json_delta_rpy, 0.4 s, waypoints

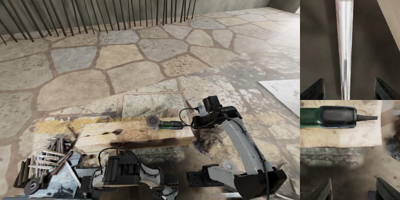R 241 -258 361, 29 16 -94, 3 -99 -16, 47. L -49 -41 69, -23 -11 -97, -83 54 14, 54. Camera -102 43 1002, 65 -4 -76, -4 -100 2

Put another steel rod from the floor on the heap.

{"right": {"position": {"x": 0.2, "y": 0.1, "z": 0.3}, "rotation": {"roll": 0.0, "pitch": 0.0, "yaw": 0.1}, "grip": 0.49}, "left": {"position": {"x": -3.6, "y": -6.6, "z": -36.5}, "rotation": {"roll": -0.7, "pitch": -0.5, "yaw": -0.2}, "grip": 0.56}}
